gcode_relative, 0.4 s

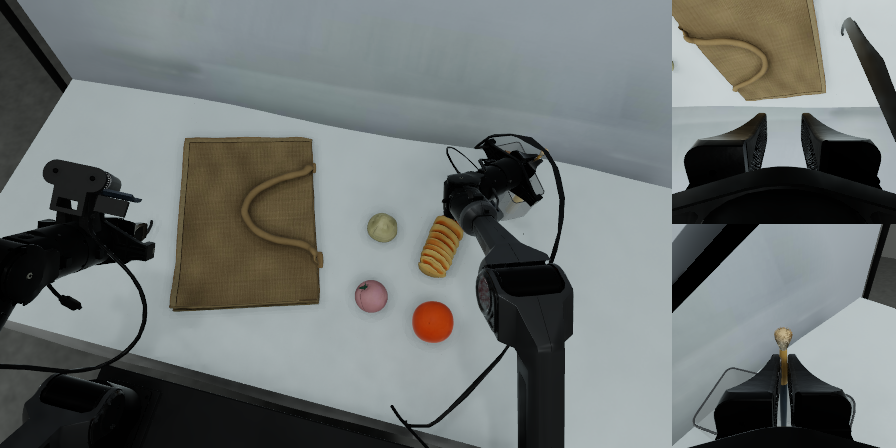R 601 -291 126, 68 -65 -34, -70 -71 -7, 6. L 227 302 312, 59 -1 -81, 0 100 -1, 27. Camera 25 -40 909, 42 10 -90, 23 -97 0

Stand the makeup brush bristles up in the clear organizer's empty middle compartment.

T1 G91 G1 X-0.3 Y0.0 Z-0.4 A-0.1 B0.0 C-0.3 S45.4
T2 G91 G1 X0.0 Y0.0 Z0.0 A0.0 B0.0 C0.0 S27.8
